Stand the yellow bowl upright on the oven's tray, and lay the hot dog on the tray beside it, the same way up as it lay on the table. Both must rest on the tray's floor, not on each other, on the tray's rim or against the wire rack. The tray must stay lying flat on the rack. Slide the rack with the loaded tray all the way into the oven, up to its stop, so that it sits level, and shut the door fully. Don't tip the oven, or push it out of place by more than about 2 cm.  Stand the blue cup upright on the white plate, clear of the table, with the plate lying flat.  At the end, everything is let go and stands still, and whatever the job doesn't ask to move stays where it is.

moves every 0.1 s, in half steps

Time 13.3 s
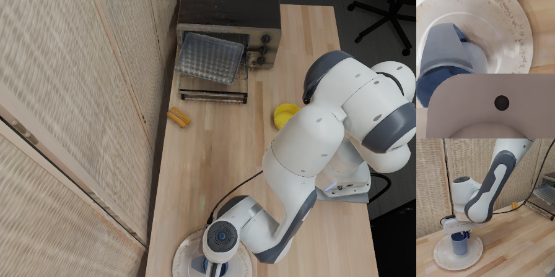C563 R508757282499600501522500597005e570618334

R495526486
R498520494
R500516497
R500514497
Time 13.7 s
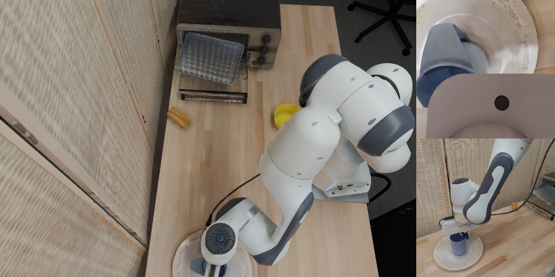C563 R507758281499600500522500597005e568620333

R500514497
R500514497
R503514498
R503514498
R502514499
R500512497
R500510497
R500510497499500498527
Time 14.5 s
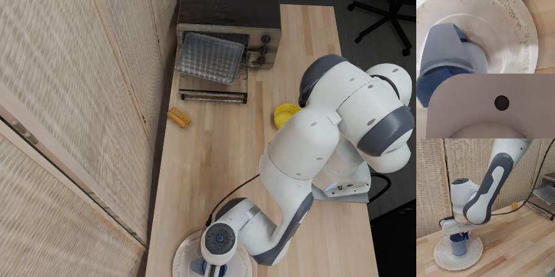C563 R507758281500600500522500597008e568620333

R502510499499500498527
R502512499499500498519
R503512498
R503512498
